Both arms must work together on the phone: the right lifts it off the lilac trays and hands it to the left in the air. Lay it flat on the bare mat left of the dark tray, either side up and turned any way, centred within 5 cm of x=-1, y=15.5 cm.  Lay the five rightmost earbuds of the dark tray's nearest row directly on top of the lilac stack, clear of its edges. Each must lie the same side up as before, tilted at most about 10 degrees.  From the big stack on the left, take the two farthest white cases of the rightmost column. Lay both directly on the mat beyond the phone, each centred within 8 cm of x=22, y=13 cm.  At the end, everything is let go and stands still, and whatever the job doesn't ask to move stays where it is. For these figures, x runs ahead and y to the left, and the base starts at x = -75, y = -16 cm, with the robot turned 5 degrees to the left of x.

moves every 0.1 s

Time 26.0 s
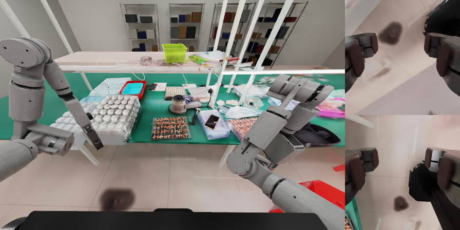C541 R611655324500600501500501400101e566609302 L392629346502600491574493433102e364586319 E500541

R500505503498504498500 L504500501500494500500 B500500497
R499509505496508496500 L509502502501488501500
R497514508494513494500 L515502504501481502500e493494500
R497519510492517492500e499511492 L520502505501475502500e490490500
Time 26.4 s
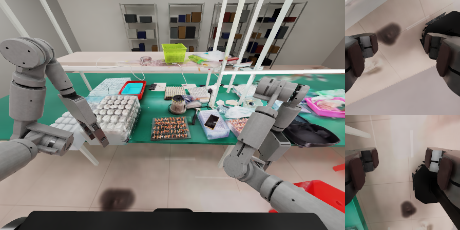C541 R611659328507600494482496402101e563609300 L397629347503600493588494452102e364585319 E500541

R496522511490520491500e505511496 L517501505502472503500
R500523513489522489500 L521502505502470502500
R498521511490519491500 L523502505502471502500e505496504
R497519510492516493500 L523502505502471502500e503493504
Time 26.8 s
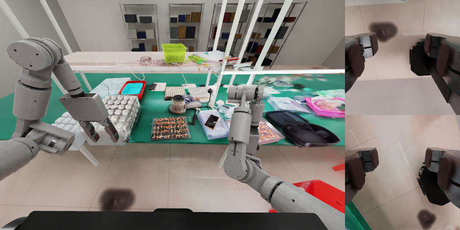C541 R611669332516596476450487414101e564610300 L406629350503600497600497497102e366583321 E500541

R499513507494512494500e516500510 L520501506502472502500
R499508505495508496500e519503509 L518502505502475502500
R503504502497504497500 L515502503501482502500
L511502501500488501500e502495502
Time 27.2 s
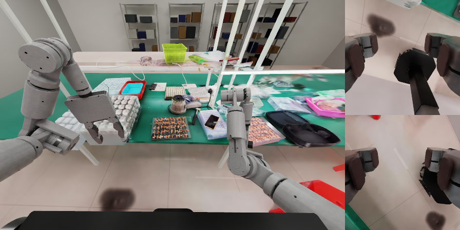C541 R610673334518593469441485421101e568610302 L412629352501600500596499529102e371583323 E500541

L506502500500495500500e496495500
Re505503501
Re506503501 L500502499
L500502499
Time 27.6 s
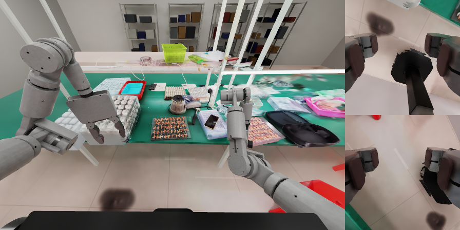C541 R610673335518594469441485421101e569610303 L414629352501600500594499534102e370581323 E500541

L501502499
hold
R500500498e502501500
R501502494498501500500e502500501
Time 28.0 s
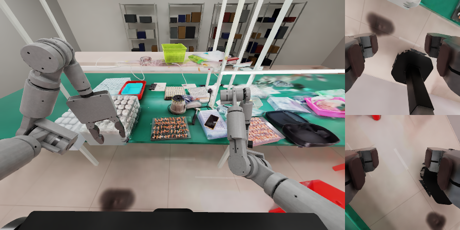C541 R611673334518593469441485421101e569610303 L414629352501600500594499534102e370581323 E500541

R502504487495503499500e502499502
R503505480492505498500e502498502
R503506475490505498500e502498503
R503506470488506498500e503498503
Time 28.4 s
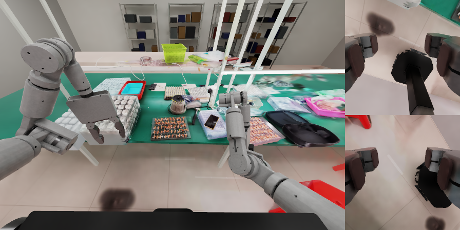C541 R612675325518588456435477428101e570610303 L414629352501600500594499534102e370581323 E500541

R503505466486506497500e503497503
R502503463484505496500e503497503
R501500462483505495500e504497503
R502497461482504495500e505497504
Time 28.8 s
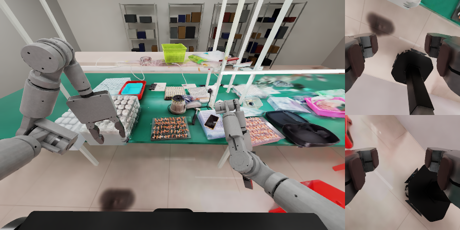C541 R613676310519575437428467439101e571609304 L414629352501600500594499534102e370581323 E500541

R502495462481501494500e505496504
R502492465481499494500e505496504
R503490469481497494500e506496504
R503489475482495493500e506496504
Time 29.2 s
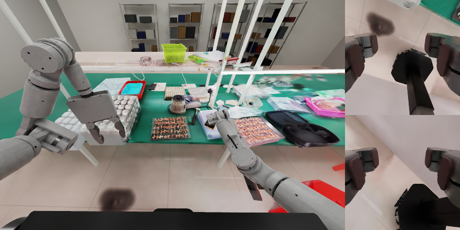C541 R614672295526552419424458450101e573607306 L414629352501600500594499534102e370581323 E500541

R503488481484492494500e506497504
R504490488487489495500e504499502
R505492496489486495500e505498502
R503495504492485497500e507497504
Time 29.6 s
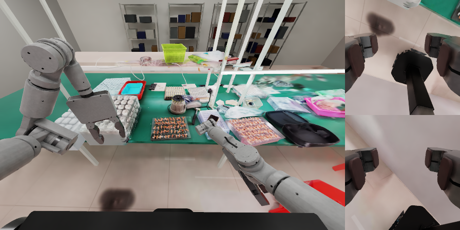C541 R616668290546530416430454445101e576605308 L414629352501600500594499534102e370581323 E500541

R502499512496483498500e506498503
R498503519500481499500e506500501
R488510522503482504500e507499503
R487510529507482504500e509501502
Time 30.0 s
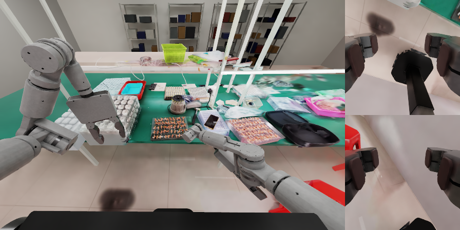C541 R615669298565531431445456429101e579604309 L414629352501600500594499534102e370581323 E500541

R480513533510483507500e505499502
R474513536513484508500e506499502
R469511538516487510500e506499502
R464507541518489511500e507500502
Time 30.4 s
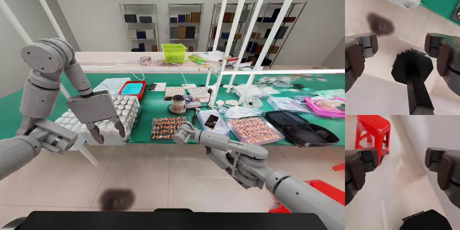C541 R605674315574551456469468411101e582604310 L414629352501600500594499534102e370581323 E500541

R460503540520491513500e506500502
R457498540521493515500e508501502
R458493538521496515500e507501502
R458488537521499516500e506501501
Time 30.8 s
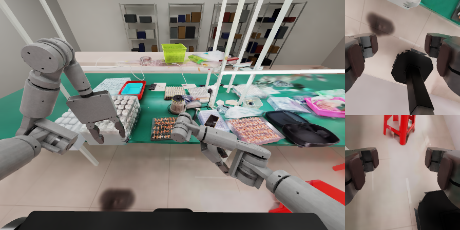C541 R584673335562578487483498402101e585604311 L414629352501600500594499534102e370581323 E500541

R459483534520500516500e506501501
R463478531519502516500e505501501
R468475529518503516500e505501501
R473474526516504515500e505501501
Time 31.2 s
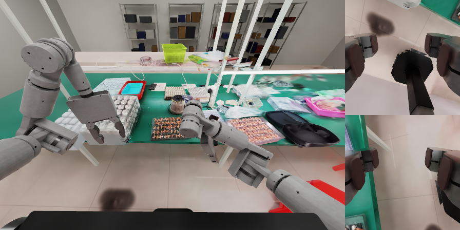C541 R569665348543590508478520405101e587605311 L414629352501600500594499534102e370581323 E500541

R478475522514504513500e504501501
R483476518512504512500e503501500
R486478514510504510500e503501500
R491483510508504508500e502501500
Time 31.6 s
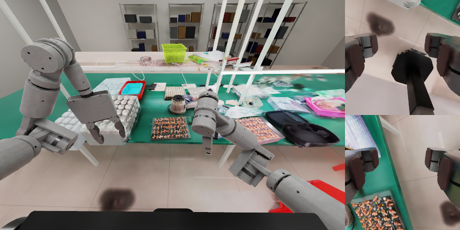C541 R561654357528593524466533412101e588605311 L414629352501600500594499534102e370581323 E500541

R495488507505502506500e503501500
R497494503502501503500e502501500
Re500500500
R502501499
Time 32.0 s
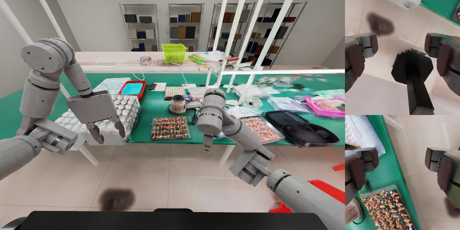C541 R559650360523593528462535414101e589605311 L414629352501600500594499534102e370581323 E500541

R502501498
R502501498
R502502499
R502502499
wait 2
R500493500e500494500 L500493500e500493500
R500486500e500487500 L499486500e500486500
R500484500e501483498 L499483501e501483499
R500484500e502482495 L500484500e501483498
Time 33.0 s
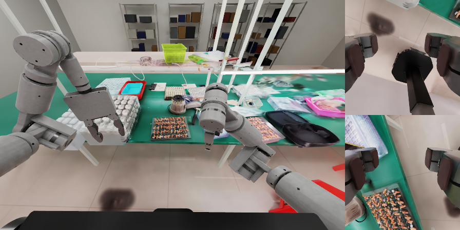C541 R560645360523593528462535415101e589601313 L414624352501600500594499533102e370576324 E500541

R500484501e502480492 L500484500e501483497
R500482500e502479492 L500482500e502481497
R500482499e502479493 L500482500e502481497
R500483500e502480491 L500484500e502482496
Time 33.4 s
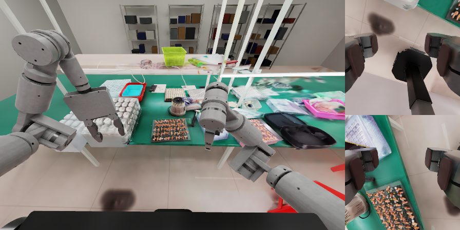C541 R558644360523593529463535414101e587601314 L412624351501600500594499534102e368576322 E500541

R500489500e502485491 L500489500e501487496
R500490500e502486492 L500489500e501488497
R500486500e502483493 L500485500e502485497
R500482499e502479494 L501482500e502481498
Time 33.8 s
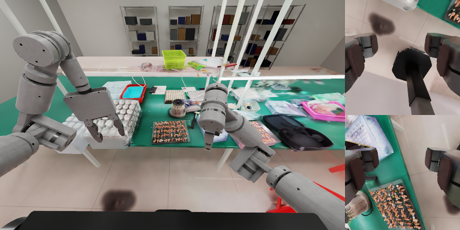C541 R558648359522593529463535414101e588604313 L412627350501600500594499535102e369579321 E500541

R501483501e503480492 L500483501e501482497
R501482500e502479492 L500482500e501481497
R500483499e502480493 L500482500e501481497
R500489500e502485492 L500489500e501488496
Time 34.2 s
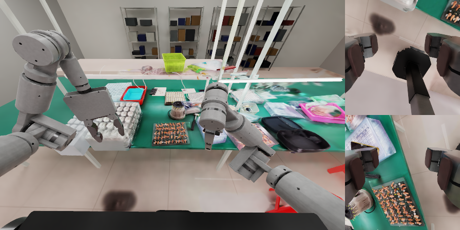C540 R560645360523593528462535414101e588601314 L413624352501600500594499534102e369576323 E500541

R500494500e502490492 L500494500e501493496
Re502495495 L500498499e501497498
Re501498495 Le501499498
Re501498495 Le501499498
Re501498496 Le501499498
Re502498496
Re501498496
Re501498495
Re501498495
B504502500
B509504499
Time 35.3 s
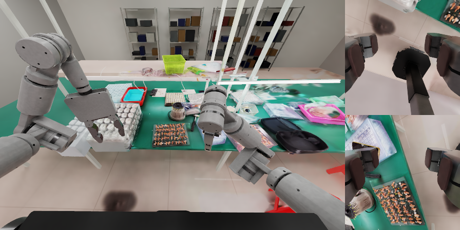C541 R559649355523593528463535414101e588605309 L413628347501600500594499535102e369580318 E500541

B513505498
B517507497
B518508497
B518508497
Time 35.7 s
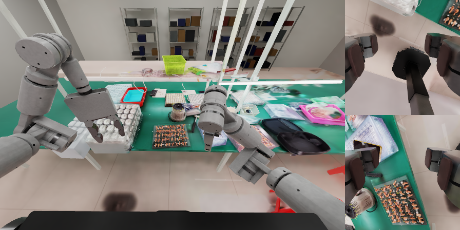C541 R560650360523593528463535414101e589606313 L413629352501600500594499535102e370581322 E500541

B518508497
B518508497
B517508497
B517508497
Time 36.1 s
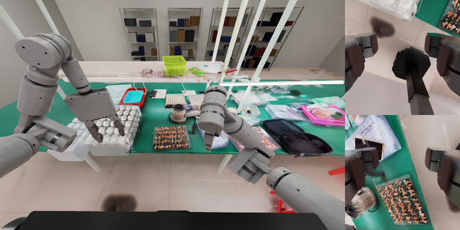C541 R559649359523593528462535414101e588605311 L413628351501600500594499534102e369580322 E500541

B517508497
B518508497
B518508497
B518508497
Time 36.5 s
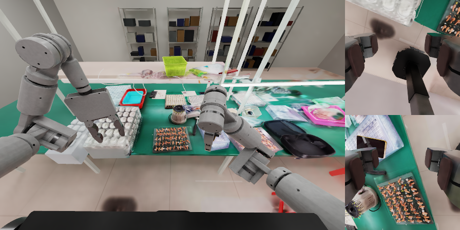C541 R560646361523593528462535414101e589602314 L413625353501600500594499534102e370577324 E500541

B518508496
B518508496
B518508496
B518508497
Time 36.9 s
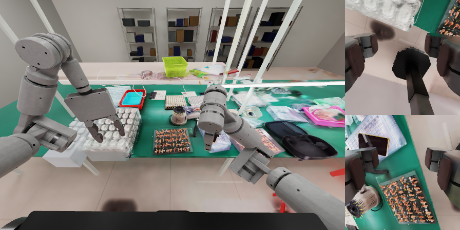C541 R558648363523593529463535414101e587604316 L412627354501600500594499535102e368579325 E500541

B517508497
B517508497
B517508497
B518508496
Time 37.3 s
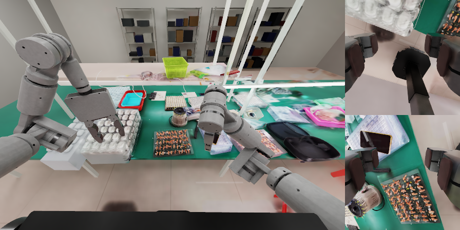C541 R557648358523593528462535415101e586604311 L411627352501600500594499534102e367579323 E500541

B518508496
B518508496
B518508497
B518508497
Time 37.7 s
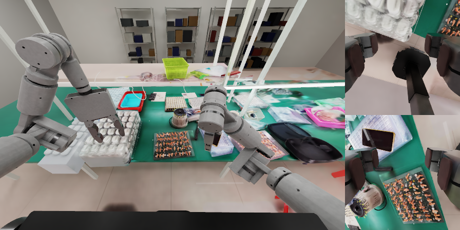C541 R560650358523593529463535414101e589606311 L414629349501600500594499535102e370581320 E500541

B517508497
B517508497
B517508496
B518508496
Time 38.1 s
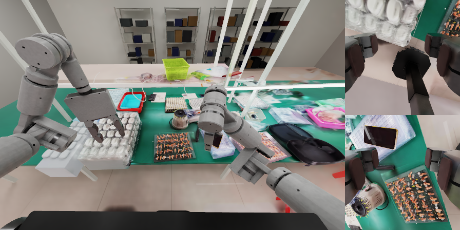C541 R560648359523593529463535414101e589604312 L414627349501600500594499535102e370579320 E500541

B518508497
B518508497
B518508497
B518508497
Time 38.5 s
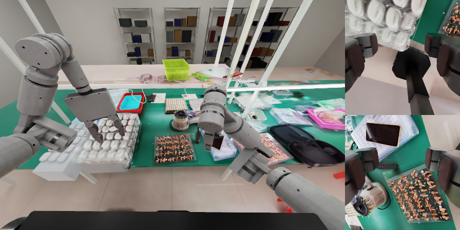C541 R560646361523593529464535414101e589601314 L414624351501600500593499536102e370577322 E500541

B518508496
B517508496
B517508496
B517508497
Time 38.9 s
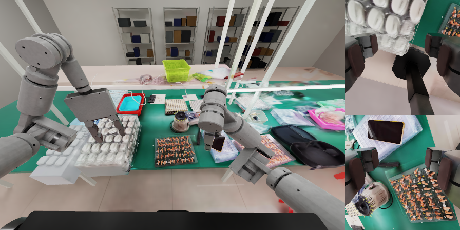C541 R559648359523593528462535415101e588604312 L413627352501600500594499534102e369579323 E500541

B518508497
B518508497
B518508497
B518508497
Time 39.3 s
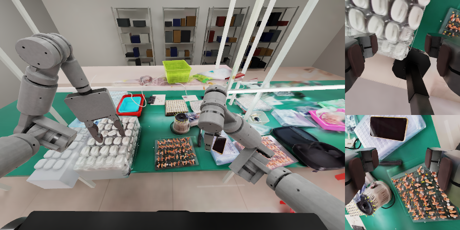C541 R557647364523593528462535415101e586602316 L411626357501600500594499534102e367578328 E500541

B518508496
B518508496
B517508496
B517508497
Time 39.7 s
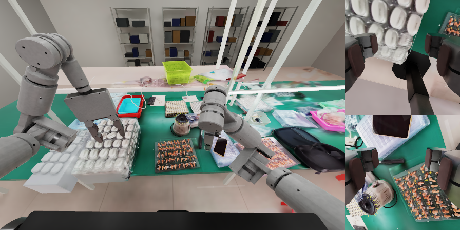C541 R558648359523593528462535415101e587604312 L412627352501600500594499534102e368579323 E500541

B517508497
B517508497
B518508496
B518508496
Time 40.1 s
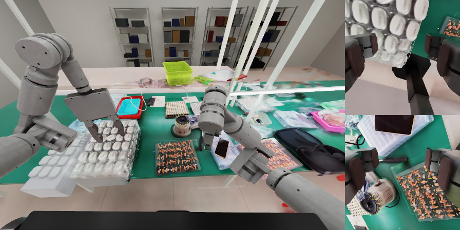C541 R562649359523593528463535414101e590604312 L415627351501600500594499535102e372580322 E500541

B518508497
B518508497
B518508497
B517508497
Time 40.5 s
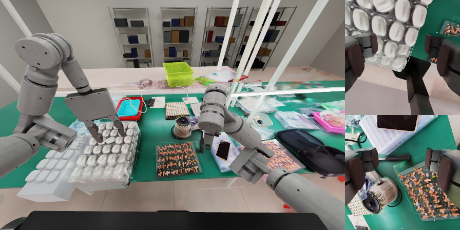C540 R554646363523593528462535414101e583602316 L408625356501600500594499534102e364577327 E500541

B517508496
B517508496
B518508497
B518508497
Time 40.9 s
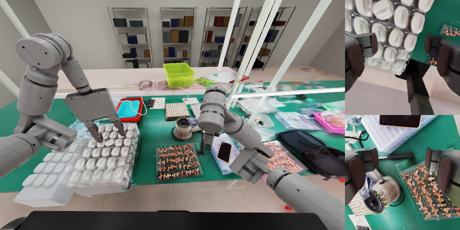C540 R559650362523593528462535414101e588606314 L413629354501600500594499534102e369581325 E500541

B518508497
B518508497
B517508496
B517508496
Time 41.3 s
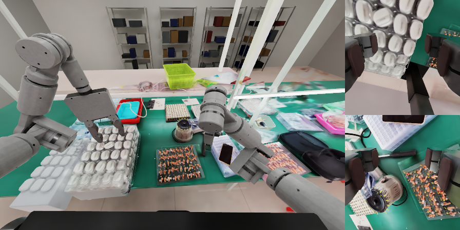C540 R561648360523593528463535414101e590603313 L415626352501600500594499535102e371579323 E500541

B517508496
B513506497
B509504499
B505503499
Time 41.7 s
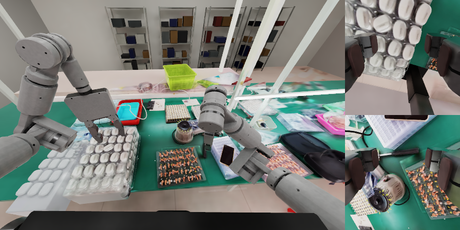C540 R559647360523593528461535415101e587603312 L412626353501600500594499533102e368578325 E500541

hold
hold
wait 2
R505501498500506502500 L510502498500496500500
R509503497500512503500 L520504497500493500500
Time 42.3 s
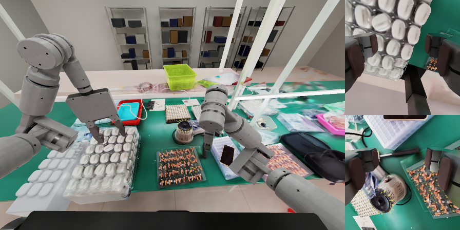C540 R559647359523593528458535416101e587603312 L414626353500600500593499536102e369578325 E500541

R515506495500520505500 L532506494500490501500
R520507493499526507500 L542508492500487501500
R522508491499529508500 L549510491500486500500
R523508491499530508500 L552510490500485500500
